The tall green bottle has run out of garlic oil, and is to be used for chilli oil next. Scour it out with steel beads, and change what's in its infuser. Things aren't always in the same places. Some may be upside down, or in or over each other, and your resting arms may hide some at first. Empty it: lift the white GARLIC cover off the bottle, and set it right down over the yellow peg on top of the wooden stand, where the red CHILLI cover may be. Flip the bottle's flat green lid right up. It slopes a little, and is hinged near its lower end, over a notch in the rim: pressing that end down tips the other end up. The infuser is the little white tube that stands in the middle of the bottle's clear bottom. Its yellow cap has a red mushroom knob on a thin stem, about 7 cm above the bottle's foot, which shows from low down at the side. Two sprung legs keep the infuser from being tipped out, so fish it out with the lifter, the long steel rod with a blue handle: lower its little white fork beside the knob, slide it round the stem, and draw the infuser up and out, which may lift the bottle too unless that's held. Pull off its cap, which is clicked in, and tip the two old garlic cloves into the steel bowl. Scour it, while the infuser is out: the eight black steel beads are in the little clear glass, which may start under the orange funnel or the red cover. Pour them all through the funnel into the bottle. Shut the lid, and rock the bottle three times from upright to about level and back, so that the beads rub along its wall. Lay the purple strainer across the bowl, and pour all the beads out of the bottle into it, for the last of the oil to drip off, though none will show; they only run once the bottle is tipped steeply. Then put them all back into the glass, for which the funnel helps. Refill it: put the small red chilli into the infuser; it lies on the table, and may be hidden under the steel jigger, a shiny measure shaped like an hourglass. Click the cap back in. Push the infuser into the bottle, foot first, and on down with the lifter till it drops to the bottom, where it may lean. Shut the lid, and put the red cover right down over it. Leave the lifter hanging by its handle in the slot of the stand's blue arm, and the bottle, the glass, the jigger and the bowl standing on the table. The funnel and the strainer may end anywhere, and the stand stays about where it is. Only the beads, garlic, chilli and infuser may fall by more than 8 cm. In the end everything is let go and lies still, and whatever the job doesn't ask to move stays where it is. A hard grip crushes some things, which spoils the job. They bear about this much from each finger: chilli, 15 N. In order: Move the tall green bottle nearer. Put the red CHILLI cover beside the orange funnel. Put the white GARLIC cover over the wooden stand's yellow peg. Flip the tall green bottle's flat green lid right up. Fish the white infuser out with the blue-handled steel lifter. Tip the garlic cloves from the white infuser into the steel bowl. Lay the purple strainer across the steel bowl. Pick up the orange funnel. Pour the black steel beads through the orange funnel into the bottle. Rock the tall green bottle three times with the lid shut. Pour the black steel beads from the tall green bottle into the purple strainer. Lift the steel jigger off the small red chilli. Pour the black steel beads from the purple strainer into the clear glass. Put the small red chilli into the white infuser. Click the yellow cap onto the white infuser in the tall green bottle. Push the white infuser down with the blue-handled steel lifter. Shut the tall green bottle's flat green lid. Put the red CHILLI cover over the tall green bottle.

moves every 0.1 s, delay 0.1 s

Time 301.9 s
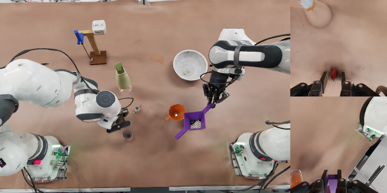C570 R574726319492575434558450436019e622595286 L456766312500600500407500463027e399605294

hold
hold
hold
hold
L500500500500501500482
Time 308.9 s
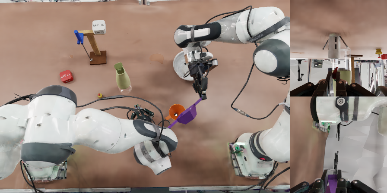C570 R565725328518518403513402484019e602626335 L483746325465534588407500463009e434630278

hold
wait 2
R502502497506501506490
R505503494512500511490
R508501490517500515490
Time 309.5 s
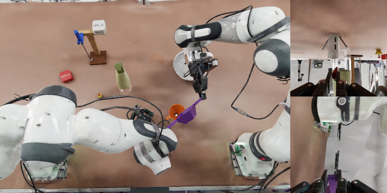C570 R565727328516522404516403481019e603624333 L483746325466534587407500463009e434630278

R512498487519499517490
R514496485520499518490
R514497484521499518490
R513483491516500514490
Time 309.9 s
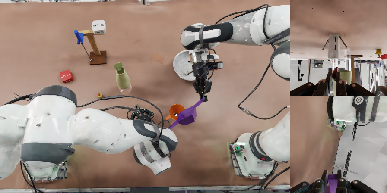C570 R568727326511542410531413463019e608613323 L483746325466534587407500464009e434630278

R510469499511501509490
R505461506506501506490
R505472522507503507490
R507484533508504507490
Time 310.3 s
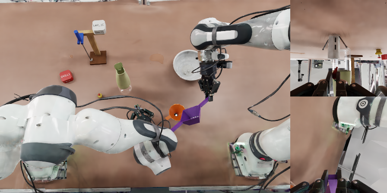C570 R571719327508553416536420453019e614604312 L483746325466534587407500464009e434630278

R510494542509506508490
R512500549510506508490
R513503552511506508490
R512502554511505508490
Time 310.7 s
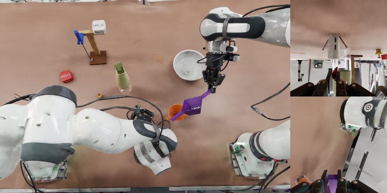C570 R575718338498562421537427442019e617602309 L483746325466534587407500464009e434630278

R511502554512505508490
R511502554513504508490
R511503554513504507490
R511504554514505507490
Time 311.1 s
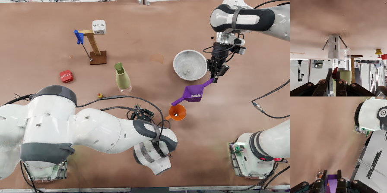C570 R578720353488571430537438431019e620602310 L483746325466534587407500464009e434630278

R511505554514505508490
R511505552514505508490
R510505552514506509490
R508506552515507510490
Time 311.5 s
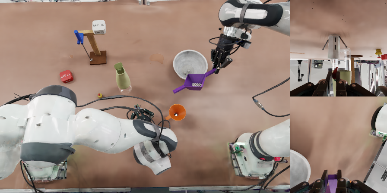C570 R583723367481579442535451420019e622602310 L483746325466534587407500463009e434630278

R504505546513507510490
R504507545515508510490
R504511545517509511490
R502509533513507509490
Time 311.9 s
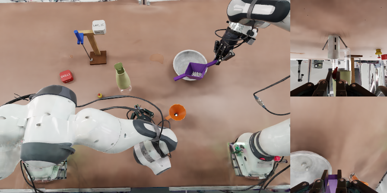C570 R586726381470586458532467411019e624602311 L483746325466534587407500463009e434630278

R503510528514507510490 L500502501
R502511527516508510490 L500504503
R501514525519509512490 L500507504
R502516520520510512490 L501509505
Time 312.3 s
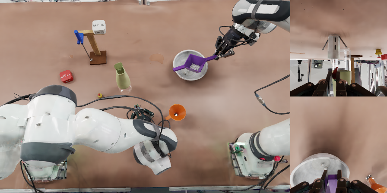C570 R587731390459588474526484405019e625601310 L482746325465534587407500463009e434630278

R501521512515508509490 L501512504
R501524506510505505490 L501513503
R498524503505502503490 L501514502
R495517505503501503490 L502513502
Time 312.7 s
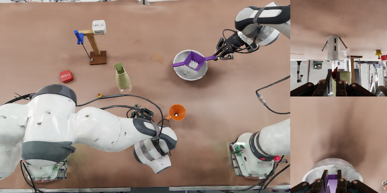C570 R589738391453588488520498402019e625601310 L482747326465535587407499463009e434630279

R493516508502500503490 L503513502
R494517509502500503490 L503513502
R494517510 L504512503
R494517509 L504512503
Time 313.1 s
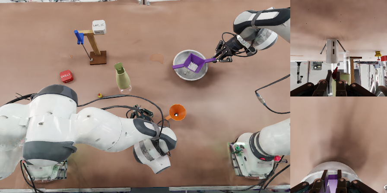C570 R589742391453587489520499402019e625602311 L482749326465535587407498463009e434631279

R494516509 L505512503
R494512509 L505511503
R494511510 L505510503
R494511510 L506509504
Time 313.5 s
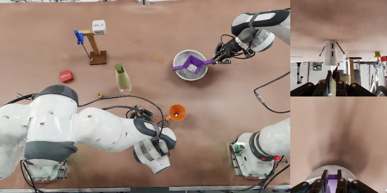C570 R589745390453587489520499402019e625603314 L481750326465535587407498463009e435631279

R494511510 L506508504
R494510510 L506508504
R494508511 L506508504
R494505511 L505507503
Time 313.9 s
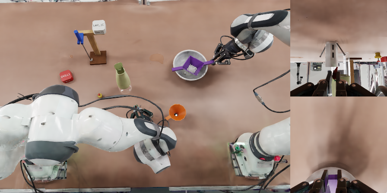C570 R589747390453587489520499402019e625604315 L482750326464535587407498463009e435632279

R494504511 L504506501
R494503512 L503506500
R494503512 L502506499
R494503511 L502506499
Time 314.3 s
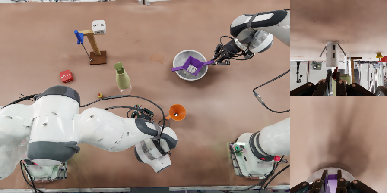C570 R589747391452587490520499402019e624604316 L482750327464534587407499462009e436633279

R496503509 L502506499
R497503505 L502506499
R498501502 L502506499
L502506499
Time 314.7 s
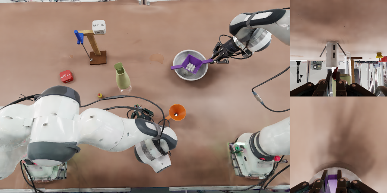C570 R588749393451586490520500402019e624605318 L482750327464534587407499462009e436633279

R499498498 L502506499
R500498498 L502506499
R500498497 L502506499
R500498497 L502506499
R500498497 L502506499
R500498497 L502506499
R500498497 L502506499
R500498497 L502506499
R500498497 L501501499
R500498498 L500496500
R500498498 L500496500
R500498498 L500496500
R501498498 L502496500
R501499498 L503496501
L505496502
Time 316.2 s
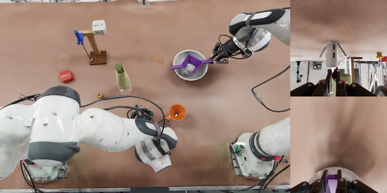C570 R587748393451586490520500402019e624605318 L482750327464534587407499462009e436633279

L506496502
L505495503
L503495502
L502495502
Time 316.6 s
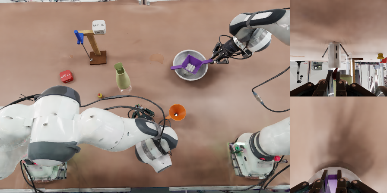C570 R588748393451586490520500402019e624605317 L484750327465535587407500463009e436633279

L501495502
L501495502
L501495502
L500495501
L500496501
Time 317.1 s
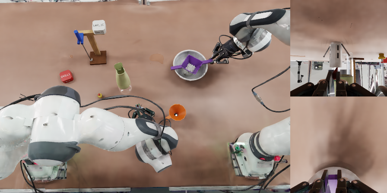C570 R588748393451586490520500402019e624605317 L484750327466535587407500463009e436633279

L499496500
L499496500
L499496500
L499496500
L499496500
L499496500
L499497500
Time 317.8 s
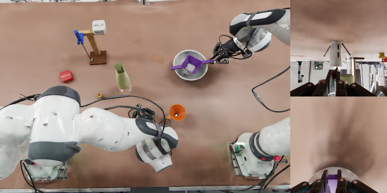C570 R588748393451586490520500402019e624605317 L484749327465534587407500463009e436633279

L499498500
hold
hold
L498501499
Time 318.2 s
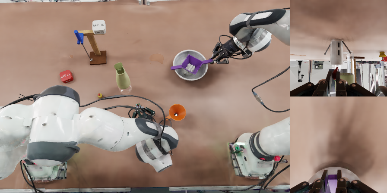C570 R588748393451586490520500402019e624605317 L484749328465534587407500463009e435633279

L498501499
L498501499
L498501499
L498501499
L498501499
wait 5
L500502499
L500503499
L500505500
L500507500
L501508500
L501510500
L502509500
L502509500
L502509500
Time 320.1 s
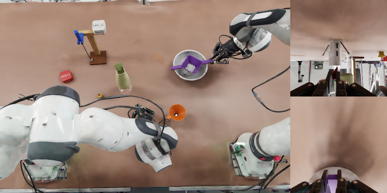C570 R588748393451586490520500402019e624605317 L484749327465534587407499463009e436633279

L502509500
L502509500
L502508500
L503507500
L504504500
L505502501
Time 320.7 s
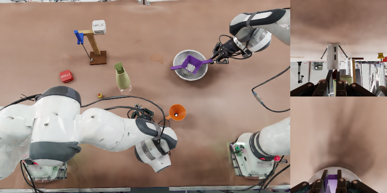C570 R588748393451586490520500402019e624605317 L483751327465534587407499463009e436634279

L505500501
L504500501
L502500501
hold
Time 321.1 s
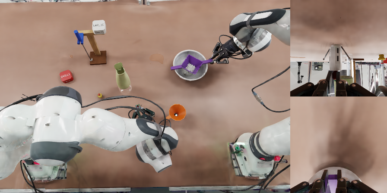C570 R588748393451586490520500402019e624605317 L484752327465535587407500463009e436634279

hold
hold
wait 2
R500500500500500500523 L500499501500500500522
R500500500500500500523 L500499500500500500522
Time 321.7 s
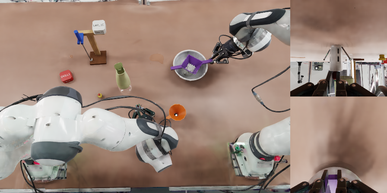C570 R588748393451586490520500402019e624605317 L484752327465534587407500463009e437634279

R500500500500500500523 L500499500500500500521
R500500500500500500515 L500499500500500500510
hold
hold
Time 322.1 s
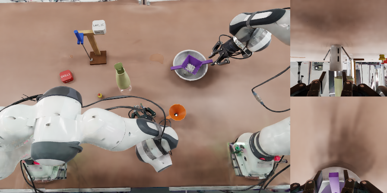C570 R588748393451586490520500402042e624605317 L484752327465534587407500463030e436634279

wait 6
R512479502 L500476500
R524458504 L500453500
R528436504499499501500 L493442495495497503500
R529420501499498502500 L485438489489495506500
R510425494499498505510 L475455484484493507500
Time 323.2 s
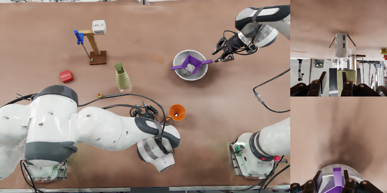C570 R593737396449585489520499402042e626602312 L487741328464536586408499462030e433629279

R493438488498497507510 L470472483482493507500
R479453484497496508509 L467487484482493507500
R481470486497496506500 L471498487485494506500
R474477488498497506507 L473502487485495506505
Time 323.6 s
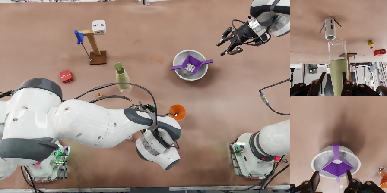C570 R589720394443581486522499403052e628599304 L482733324457546578411490456030e426621280

R467478489498498507507 L473503486484495505505
R460476488497498508507 L473501484482494505505
R467478489498498507500 L476498486485495504500
R466478489498498506506 L475496488484495503500
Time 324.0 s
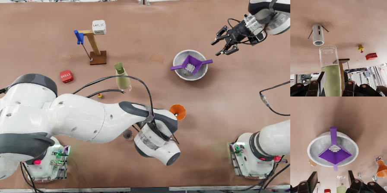C570 R579716391437576482525498403059e627598303 L477735322451553569414482453035e423618282

R464479488498498507506 L474496487483495502500
R459479487498498508505 L471497486481495502500
R466483489499498506500 L474496488484496502500
R465485488499498506506 L473496490484496501500
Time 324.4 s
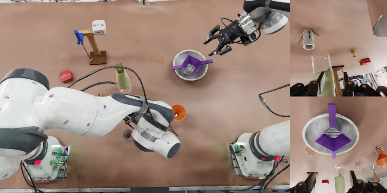C570 R567712388432571479527497404065e625598302 L473734320447561559416474452035e419615284

R463485488499498506506 L471496489483496500500
R458485487498498507506 L469497488482495500500
R466488489499498505500 L473496490485496500500
R465490489498498505505 L472496491485496499506
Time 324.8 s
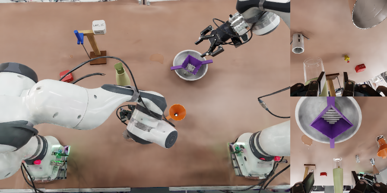C570 R555709385429566477529498404071e624598302 L467734320445569548419468451035e414611286

R463492490498499506505 L471497491484496497506
R458493490498499507505 L468498490482496496506
R465496492498499506500 L471497492485497497500
R464499493498498505505 L470496494485497496500
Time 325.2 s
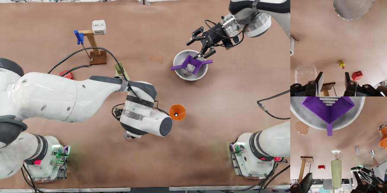C570 R544706380425561474530497405076e622598302 L462735320445576536420465452041e408607287

R462502494499498506505 L470496494485497495500
R456502494499498507505 L468498494484496494500
R464503496500498505500 L472497494487497495500
R463506497501498506500 L471497497487496493505
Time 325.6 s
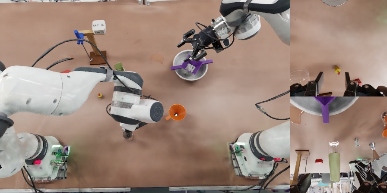C570 R532706377422555471532495405081e619600304 L455735321448582524420462453041e401604287

R461507497501498506500 L471498498487496492505
R457507496501497508500 L468499500486496490505
R465507497501497506500 L471498500488497492500
R463510497501497507500 L471498503489496490500
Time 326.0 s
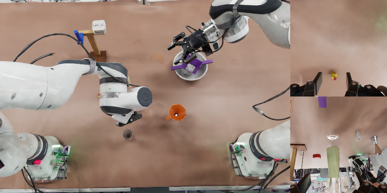C570 R521707374419550468534495406081e616602308 L449736322453588512419463454046e394600285

R461511498501498507500 L472499504490496489500
R457513497501498508500 L471501506490495487500
R464512498502498507500 L474500504491496489500
R464514497502498507500 L475501507493496488500
